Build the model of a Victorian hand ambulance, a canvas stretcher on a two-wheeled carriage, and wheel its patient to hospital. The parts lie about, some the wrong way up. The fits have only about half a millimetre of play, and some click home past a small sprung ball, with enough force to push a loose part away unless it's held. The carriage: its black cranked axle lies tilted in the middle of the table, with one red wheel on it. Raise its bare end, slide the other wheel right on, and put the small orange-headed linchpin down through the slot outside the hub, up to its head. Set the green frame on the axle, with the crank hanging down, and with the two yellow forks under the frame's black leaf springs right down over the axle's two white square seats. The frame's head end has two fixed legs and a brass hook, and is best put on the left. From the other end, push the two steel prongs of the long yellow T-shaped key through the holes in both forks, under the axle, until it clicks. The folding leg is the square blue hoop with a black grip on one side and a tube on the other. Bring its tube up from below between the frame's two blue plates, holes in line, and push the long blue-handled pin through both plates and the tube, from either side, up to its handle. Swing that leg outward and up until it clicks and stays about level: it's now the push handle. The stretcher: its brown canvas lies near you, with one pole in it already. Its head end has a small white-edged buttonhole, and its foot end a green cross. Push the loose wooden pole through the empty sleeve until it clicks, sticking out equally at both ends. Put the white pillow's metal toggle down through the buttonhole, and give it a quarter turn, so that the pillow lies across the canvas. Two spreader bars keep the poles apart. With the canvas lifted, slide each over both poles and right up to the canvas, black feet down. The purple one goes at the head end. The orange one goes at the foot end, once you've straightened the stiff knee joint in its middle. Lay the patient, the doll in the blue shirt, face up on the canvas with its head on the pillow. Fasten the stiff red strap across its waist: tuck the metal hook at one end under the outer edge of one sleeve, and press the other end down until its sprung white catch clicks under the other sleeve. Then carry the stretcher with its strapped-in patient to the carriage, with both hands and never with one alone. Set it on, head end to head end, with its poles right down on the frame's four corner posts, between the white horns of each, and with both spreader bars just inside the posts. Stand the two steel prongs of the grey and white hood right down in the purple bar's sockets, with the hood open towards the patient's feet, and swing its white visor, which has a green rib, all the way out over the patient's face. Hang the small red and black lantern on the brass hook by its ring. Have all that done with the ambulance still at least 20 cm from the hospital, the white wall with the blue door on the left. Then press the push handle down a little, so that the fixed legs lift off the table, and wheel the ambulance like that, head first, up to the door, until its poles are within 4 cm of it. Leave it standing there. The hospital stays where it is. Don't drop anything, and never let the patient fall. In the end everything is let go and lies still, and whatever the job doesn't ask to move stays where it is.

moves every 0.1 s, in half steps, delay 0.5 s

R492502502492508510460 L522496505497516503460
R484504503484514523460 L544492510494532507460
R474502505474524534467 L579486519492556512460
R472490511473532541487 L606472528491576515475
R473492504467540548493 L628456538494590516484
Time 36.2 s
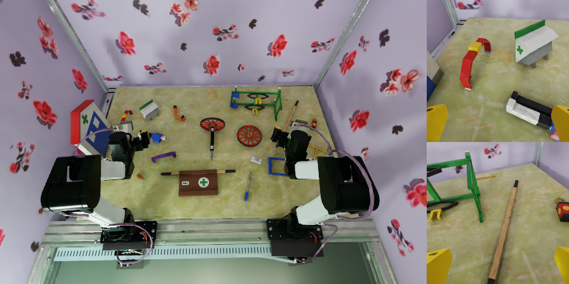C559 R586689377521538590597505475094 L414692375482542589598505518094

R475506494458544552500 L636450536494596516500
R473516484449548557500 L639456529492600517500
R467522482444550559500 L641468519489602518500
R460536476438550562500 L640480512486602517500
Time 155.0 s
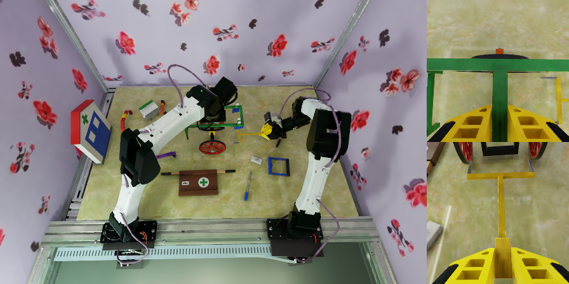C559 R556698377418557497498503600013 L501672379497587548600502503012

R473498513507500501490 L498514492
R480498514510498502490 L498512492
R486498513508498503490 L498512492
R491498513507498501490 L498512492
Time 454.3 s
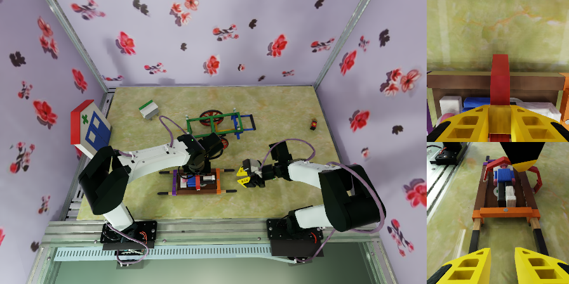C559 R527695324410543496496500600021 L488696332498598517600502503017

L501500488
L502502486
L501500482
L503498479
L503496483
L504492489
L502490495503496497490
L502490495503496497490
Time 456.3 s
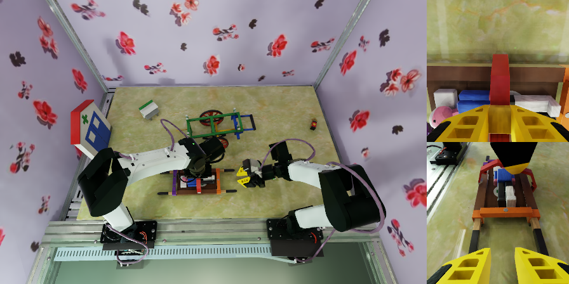C559 R527695324410543496496500600021 L489696329498598517600501504017

L498490496
L497488495507500501490
L498488492508500503490
L497492488514500502490
L498498490519500502490
L496502491523500503490
L501502497525498502490
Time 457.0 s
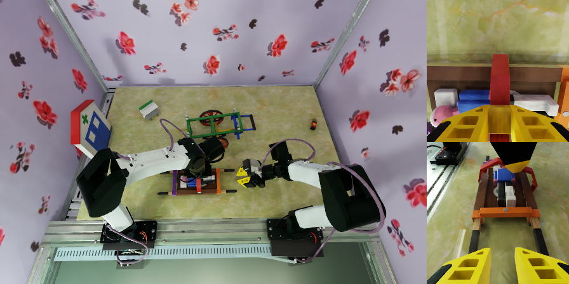C559 R527695324410543496496500600021 L489696329499598518600501504017

L503504503526498499490
L505502506528496498490
L506504508530496497490
L506506508530496497490
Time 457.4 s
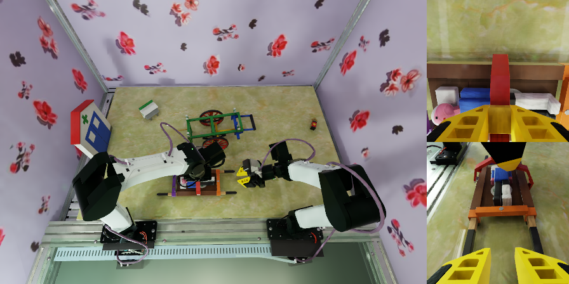C559 R527695324410543496496500600021 L488696325497597524600503502017

L506508508528496498490
L507508510528496498490
L505506511525496497490
L505508511523498498490
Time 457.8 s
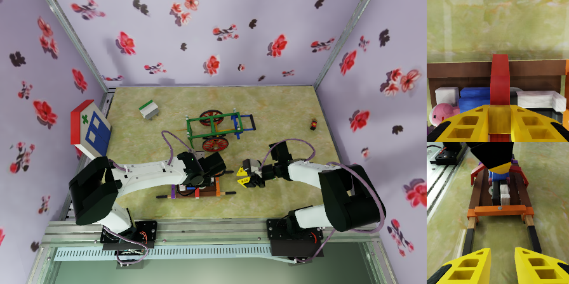C559 R527695324410543496496500600021 L487697323496594533600504502017

L505506511519498498490
L505506511516498497490
L505506511513498499490
L505506511510496498490
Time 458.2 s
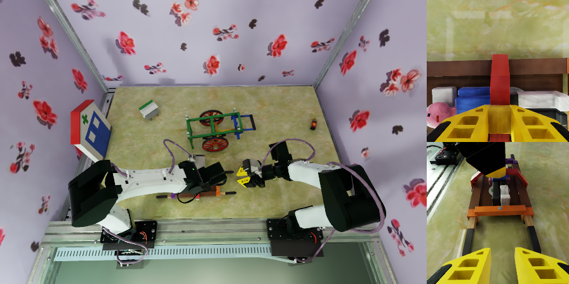C559 R527695324410543496496500600021 L487699322495590543600504502017

L505506511508496498490
L505506511508498498490
L505506511506498499490
L504508509506498499490
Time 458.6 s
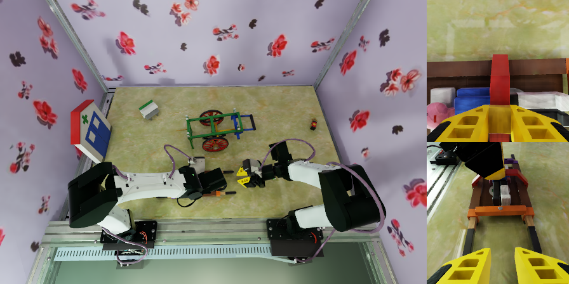C559 R527695324410543496496500600021 L488699322496587548600503502017

L502508508
L500508504
L499508503
L498508501
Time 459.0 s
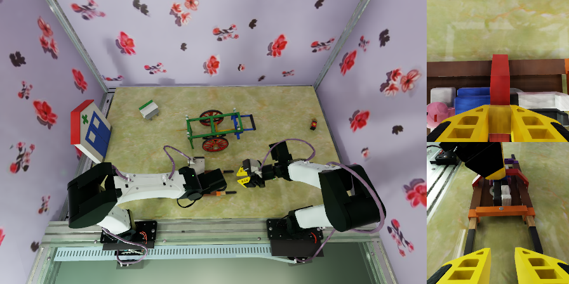C559 R527695324410543496496500600021 L488699323497587550600502503017

L498508501
L498508501
L497508499
L497508499
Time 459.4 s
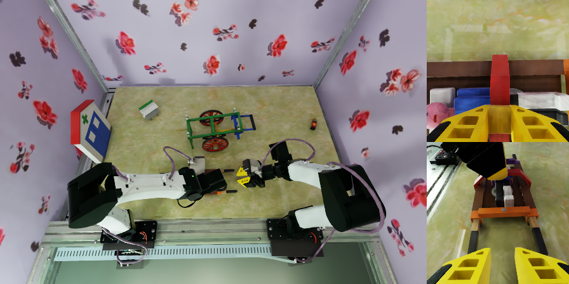C559 R527695324410543496496500600021 L488699324497586552600501503017

L497508499
L497508499
L497508499
R494492496497516497500 L497508499499500503514
R488484492493532494500 L497508499499500503514
R481478491491550489500 L497508499497500503512
R475474503490564487500 L496498495
R477478517487574486500 L499472478496502500500
R482484524484582485500 L502448466
R487490530484586485500 L483424457490502498500
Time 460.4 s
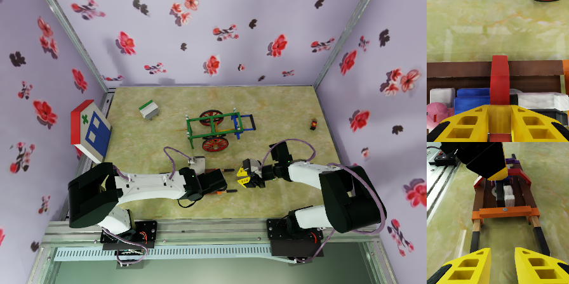C559 R527695321410544499500503600021 L489700324497585553600501504029

R493492532485588487500 L465404457482500495500
R502500532484590485500 L411424455462496493500
R505496535486592484500 L370458448443496496500
R499484536491598486500 L364504448439498502500
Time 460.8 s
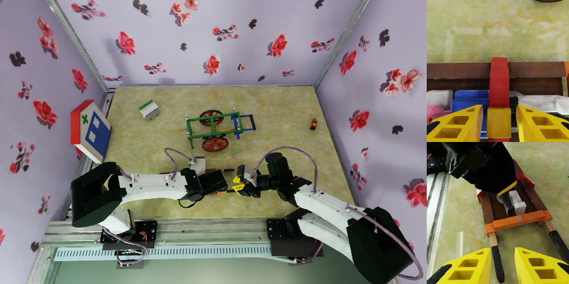C559 R521691315415551515521507597021 L489700323496585553600502504030

R491474537494604487500 L380538441442506507500
R489478534494612487500 L435538444456514505500
R495484531496616486500 L473518455470514501500
R500490529499616487500 L497498469482514495500
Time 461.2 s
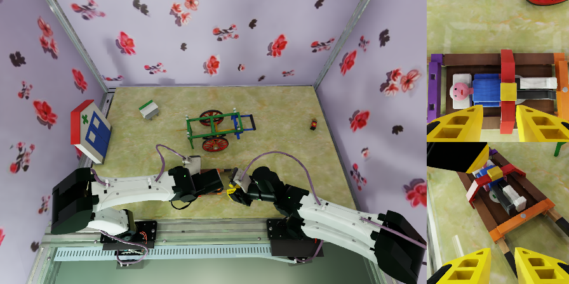C559 R517694312429563531549512586021 L481688320500589546600496508030

R504494522500610487500 L500492476489510494500
R513498518504594489500 L499490478489508496500
R517498514507578490500 L497490479489506496500
R526492514510552493500 L497492484492506497500
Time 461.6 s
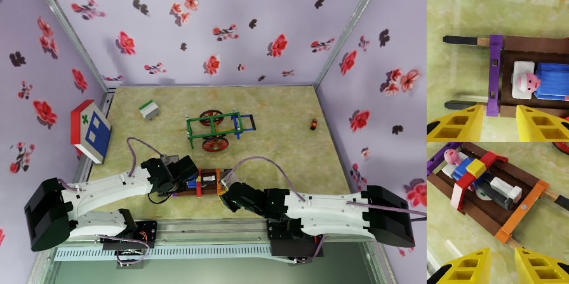C559 R512695310456576548580509560021 L466694316495596527599502511030

R525486517513532494500 L497494488495504498500
R522482519514518496500 L497496495
R513480518514512498500
R507480519515508500500
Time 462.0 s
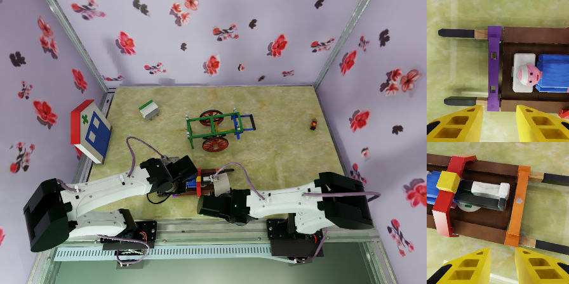C559 R508697310485582556598504520021 L466693314497597524600501508030

R504480518517506499500 L502498504
R501482517514504498500 L502498504
R501486513513502499500 L502498504
R502492508508500498500 L502498504
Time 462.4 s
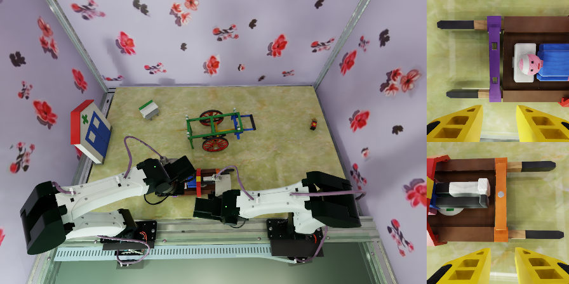C559 R510698309493583556600503508021 L466693312498598521600500505030

R504500505 L502498504
R503502501 L503498503
L503498503
R501504497 L503498503
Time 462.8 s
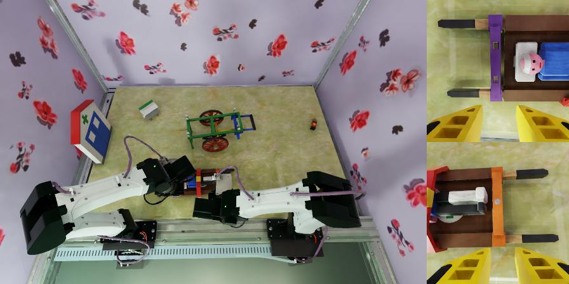C559 R510695311494580560600503505021 L466693312498598521600500506030

R501504497 L502498504
R502504499 L503498503
R502504499
R502504499
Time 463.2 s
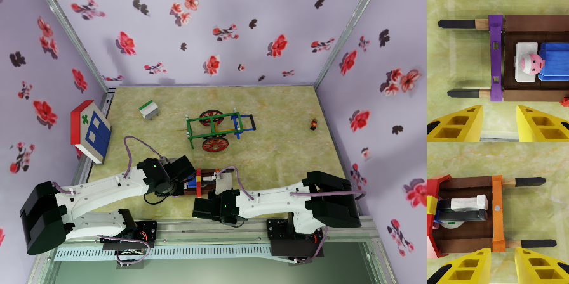C559 R510694312495578562600502505021 L466693312498598521600500506030

R502504499
R502504499
R497516512 L501518506502500499496
R495526522498498496500 L498534510
R492528521 L497536508
R489526523 L492546506
R485522520498498505500 L494546505
R485520520499498507500 L494544505
R486520517498498505500 L493540503
R487520515498498505500 L495536503
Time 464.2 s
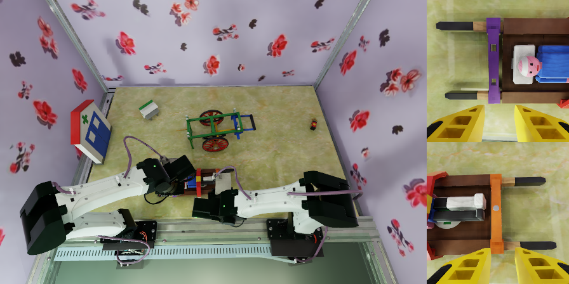C559 R511697314498578562600498506022 L466694313499598522600499507026

R485516511499498507500 L492534502
R488518512497498508500 L492536502
R491520513496500506500 L491536500
R491518513496500506500 L491536500
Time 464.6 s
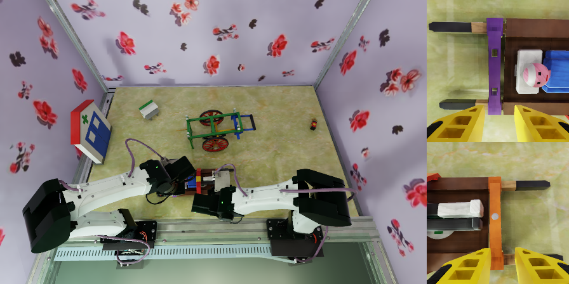C559 R511700316498578562600497507022 L466698314499597522600499507026

R491514509496500506500 L492530497
R491510504496500506500 L491524495
R490506502496500506500 L490522493
R492506502496500506500 L489522494
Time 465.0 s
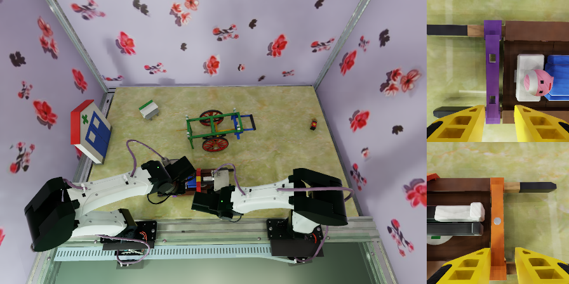C559 R510702318498578563600497507022 L466701315500597523600499507026

R492506502496500506500 L488522492495502504500
R490504502496500506500 L488522492495502504500
R492504502 L488520492495500504500
R496504500 L488518492495500504500
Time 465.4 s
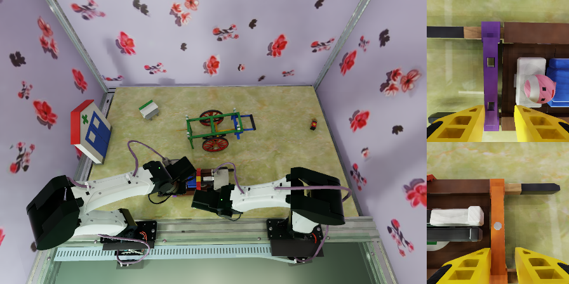C559 R510703319498578563600497507022 L466702316500597523600498507026

L488518492495500504500
L488518492495500504500
L490518492495500504500
L488518492495500504500
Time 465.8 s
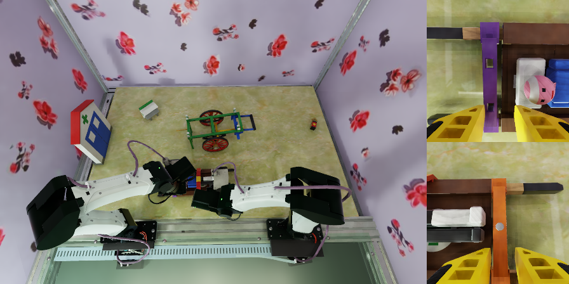C559 R509703319496579562600499507022 L466702316500597523600498506026

L488518492495500504500
L486510489495500504500
L483502488495500504500
L481498487495500504500
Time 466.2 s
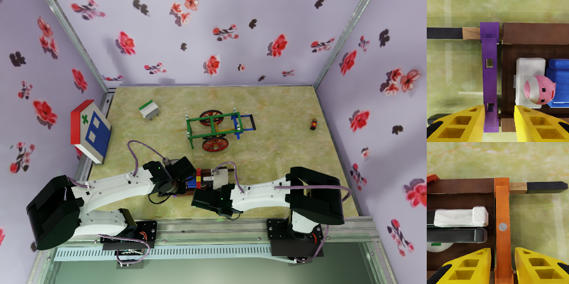C559 R509703319495579561600500507022 L466702316500597523600498506026

L483494486
L483500488
L484508490
L487508491
L489510496
L496512500
L496512500
L498510496
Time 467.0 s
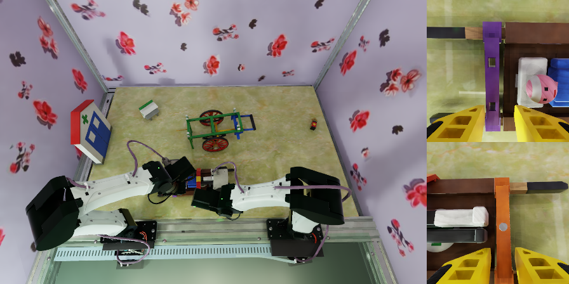C559 R509704319495579561600500507022 L465702316499597523600499507026

L499506498
L499504498
L498504496
L498506496
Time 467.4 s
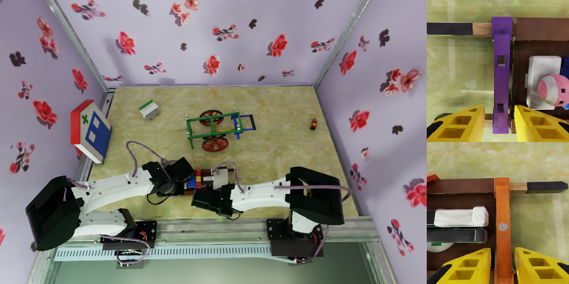C559 R509704319495579561600500507022 L464703315498598522600501507026

L498504496
L501504497
L501502497
hold
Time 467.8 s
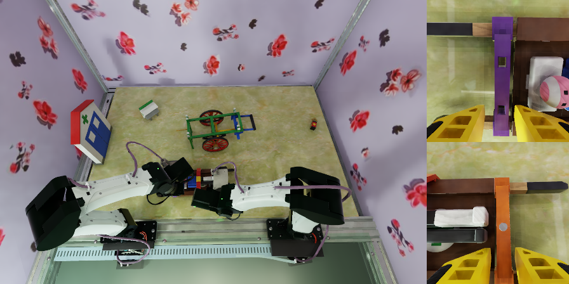C559 R509704319495579561600500507022 L464704315498598522600500507026

hold
hold
hold
R500500500500500500478 L504500500500500500473
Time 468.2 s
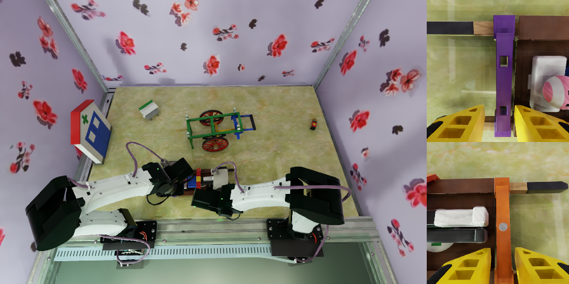C559 R509704319495579561600500507022 L464704315498598522600501506026

R500500500500500500478 L509500500500500500473
R500500500500500500489 L512500501500500500490
R500500500500500500489 L512500501500500500489
R500500500500500500489 L510500502500498500489
L510500502
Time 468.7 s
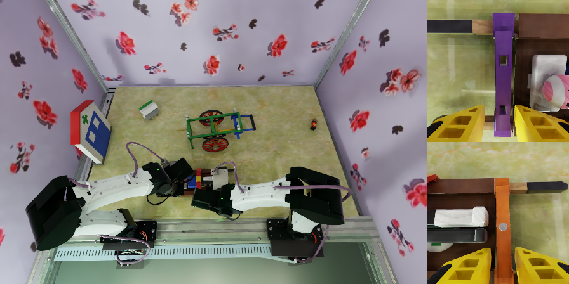C559 R509703319495579562600500507011 L464704315498598521600500506011

L510500502
L510500502
L510500502
L510500502
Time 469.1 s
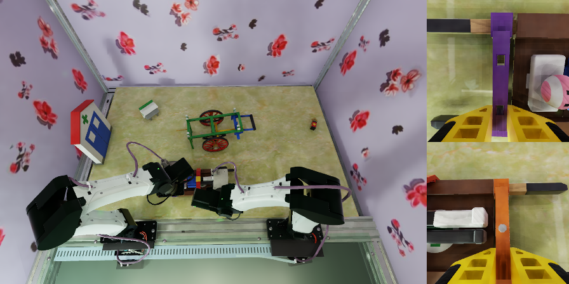C559 R509703319495579562600500507011 L464704315498598521600501506011

L510500502
L510500502
L510500502
L510500502
L510500502
L510500502
L510500502
L510500502
L510500502
L510500502
L510500502
R500486500 L510486502
R500472500 L512472501
R501454502 L513452505
R502434504 L515432509
R500402509 L514408511
R502380514 L516388515505498496490
R503366516 L515374517506498495490
R504362518 L512368516506500495490
R503362521506498504490 L509368520506498495490
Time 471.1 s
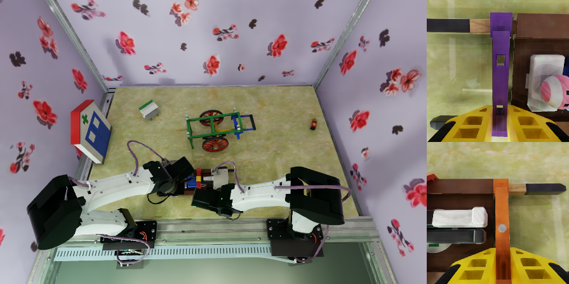C559 R509702319496579561600500507011 L464702315497598520600502506011

R504364522504498505490 L508370523506500493490
R509374540506496504490 L514382540507498492490
R514384555505496502490 L521394554506500493490
R522412571504494500490 L528424571505500491490
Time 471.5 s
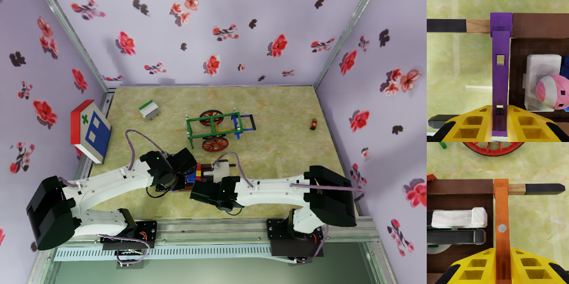C559 R510686321498580560600498506011 L466686317495598519600504506011

R521432579504492498490 L530446579505500491490
R514450560503490501490 L526464561505500491490
R512456565504490500490 L526472565505500491490
R512458574507490501490 L525474574507500492490
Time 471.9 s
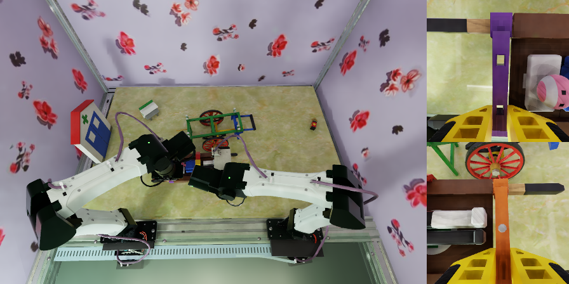C559 R510672327497579561600499505011 L467671322495598520600503508011

R509460566507492501490 L521472570510500493490
R506460574509490500490 L522474576510500493490
R500462581510490502490 L522474580510500493490
R496462572510490502490 L521474574510500493490
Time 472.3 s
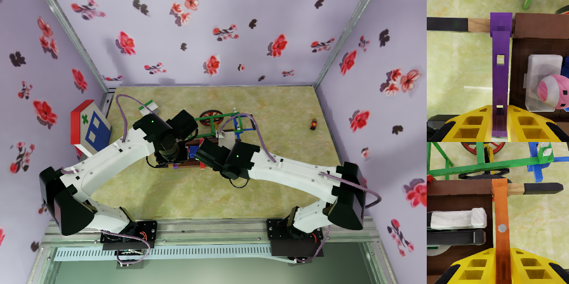C559 R514668337499581559600497506011 L470668332497598518600501509011

R498462578510490502490 L521474579510498493490
R498460582510488502490 L522474582510498493490
R497460574511490504490 L522472576511498495490
R498462578510488502490 L522474576511498495490
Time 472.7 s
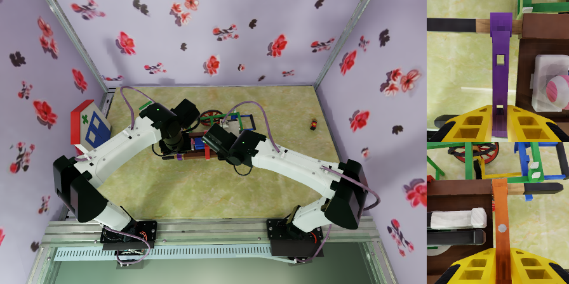C559 R519667348500581558600495507011 L473668342499599517600499510011

R497462574510488502490 L517474571511498495490
R494460573510488502490 L518474573510498493490
R493462567511488504490 L518474567510500493490
R490464555511488504490 L514476555509500496490
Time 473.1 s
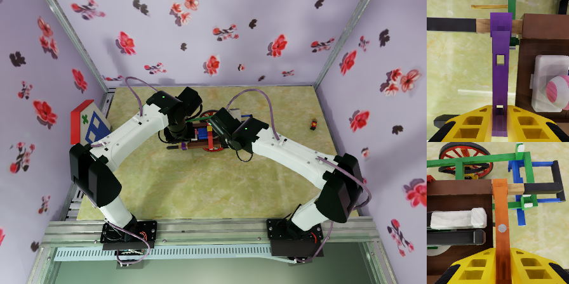C559 R522667359501581558600494507011 L476669354500598517599498511011

R489464547511488504490 L513476547509500496490
R486464542511488504490 L510476541509500496490
R484462538511490504490 L509474538509500496490
R482462533509490505490 L507474534510500498490
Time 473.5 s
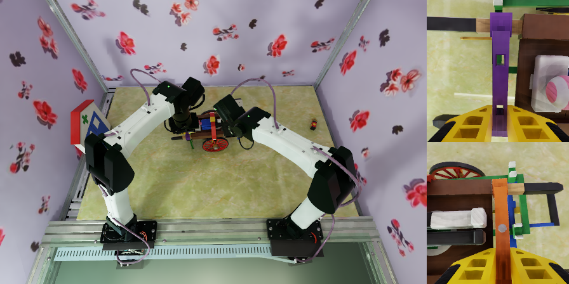C559 R524667369501581558599492508011 L479669363502598518599496512011

R481468526509490505490 L506480528512500497490
R483474521509490505490 L506486523510500498490
R484478518511490504490 L507492521510500498490
R484482518511492504490 L508494523510500498490
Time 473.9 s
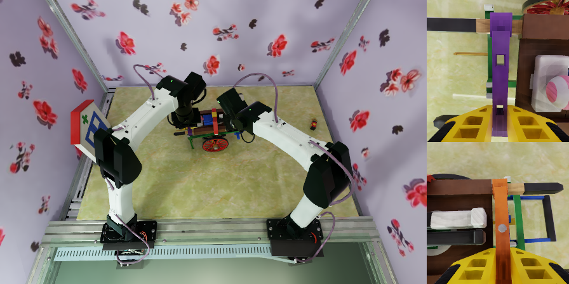C559 R525667374501581558599492509011 L480670367502599517599496513012

R483482516509492505490 L508494523511500495490
R483482515509494505490 L508494523509500496490
R484482514509494505490 L507494521509500496490
R484480514509494505490 L507490521511500495490
